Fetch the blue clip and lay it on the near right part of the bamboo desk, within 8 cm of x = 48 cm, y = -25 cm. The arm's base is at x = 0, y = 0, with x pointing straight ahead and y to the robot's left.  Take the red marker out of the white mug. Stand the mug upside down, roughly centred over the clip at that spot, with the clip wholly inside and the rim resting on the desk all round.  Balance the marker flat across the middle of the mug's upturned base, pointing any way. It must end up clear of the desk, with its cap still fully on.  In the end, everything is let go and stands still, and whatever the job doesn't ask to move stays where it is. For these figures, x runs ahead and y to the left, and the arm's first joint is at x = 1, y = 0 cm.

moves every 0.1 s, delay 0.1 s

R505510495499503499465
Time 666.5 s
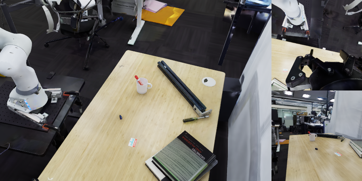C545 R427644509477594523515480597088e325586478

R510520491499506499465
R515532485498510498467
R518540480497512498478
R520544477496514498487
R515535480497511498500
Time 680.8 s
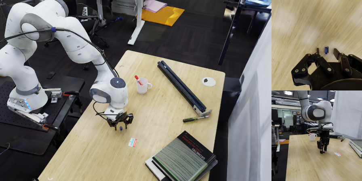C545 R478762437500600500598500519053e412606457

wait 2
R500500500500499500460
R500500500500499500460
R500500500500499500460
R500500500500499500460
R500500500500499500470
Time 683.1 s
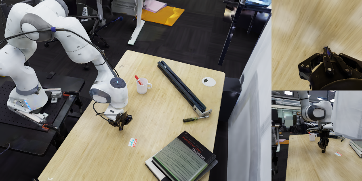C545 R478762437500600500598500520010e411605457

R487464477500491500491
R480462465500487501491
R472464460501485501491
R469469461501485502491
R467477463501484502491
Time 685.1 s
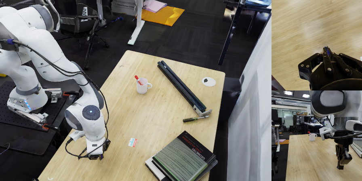C545 R455757389499600500568500574010e397604436

R500509495
R501509497
R501510498
R501508498
R501506498
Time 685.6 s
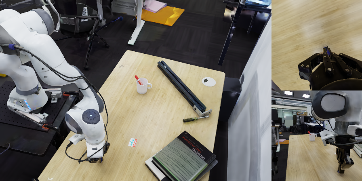C545 R455761389499600500566500575010e399606434

R501505498
R501503498
R500501498
R500500498
R500500498
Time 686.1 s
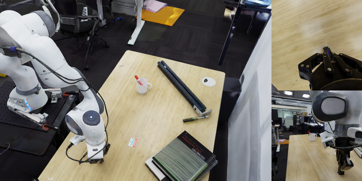C545 R455762389499600501566500575009e399607433

R500500498
hold
hold
hold
hold
hold
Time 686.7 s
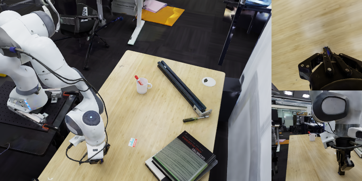C545 R455762388500600500565500576009e399607433

hold
hold
hold
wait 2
R500500500500501500535
R500500500500501500535
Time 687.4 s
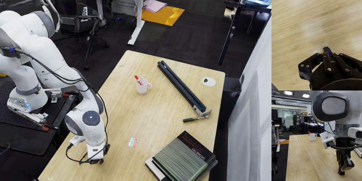C545 R455762388500600500566500576011e399607433

R500500500500501500534
R500500500500500500524
R500500500500500500515
R500500500500500500506
hold
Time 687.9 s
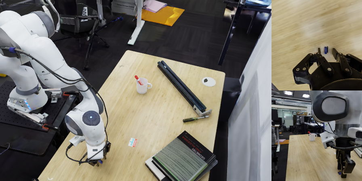C545 R455762388500600500566500575044e399607433

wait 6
R501493502
R501486503
R506477516501499501500
R510469529503498503500
R512469542504498505500
R513471549504497506500
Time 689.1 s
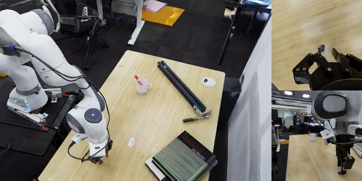C545 R459758392499600502565499576044e399606435

R512475552504497506500
R505482540503498505500
R503484539503499505500
R502484540504499506500
R505483546505498507500
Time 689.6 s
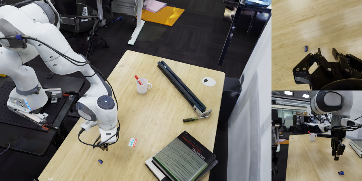C545 R466754407494600505562500579044e400602441

R504483538504499505500
R508482539504499505500
R509482540504499505500
R511481544504498506500
R508484536503499505500
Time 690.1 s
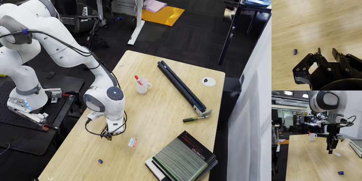C545 R470750421489599508559500581044e401601446

R509483538504499505500
R509483540504499506500
R511482545504498506500
R508484536504499505500
R509484539504499505500
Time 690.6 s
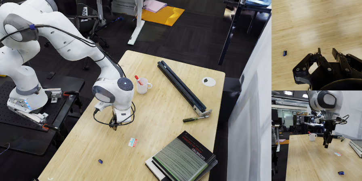C545 R476747434484598511557500582044e403601450

R509484540504499506500
R511484544504498507500
R509486537504499505500
R511487539504499505500
R512489540504499506500
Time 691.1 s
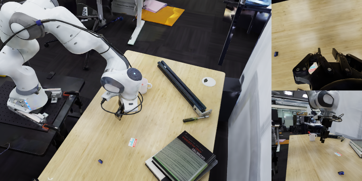C545 R481743447479597513554500584044e405601454

R514488545505498507500
R511491537504499506500
R513492540505499506500
R513491541505499506500
R515490546505498507500
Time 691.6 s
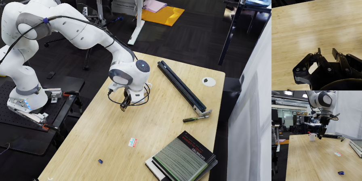C545 R486740459474595515552500585044e408603457

R512492538504498506500
R512491540504498506500
R513491542505499507500
R515489546505498508500
R512491538504499506500
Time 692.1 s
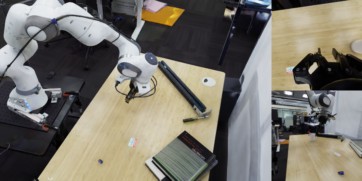C545 R491737473468593517549501587044e413606460

R513491540504499506500
R513491543505499507500
R514489548505498508500
R512491539504498507500
R513491541504498507500
